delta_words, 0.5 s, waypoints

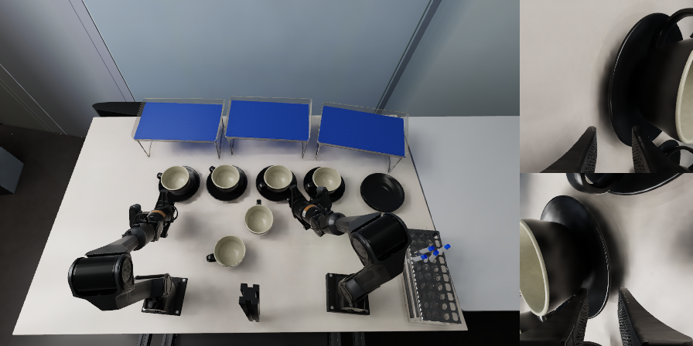R 113 927 426, -30 69 65, 33 72 -61, 23. L -314 926 407, 6 70 71, 9 -71 69, 23. Camera 986, 0 86 50, 100 0 0

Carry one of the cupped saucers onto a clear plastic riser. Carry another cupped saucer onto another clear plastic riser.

R left 20 down 33 away 29 tipnear 1 cw 1 tipleft 2 close 1 L left 3 down 34 away 40 tipaway 1 ccw 2 tipright 1 close 1
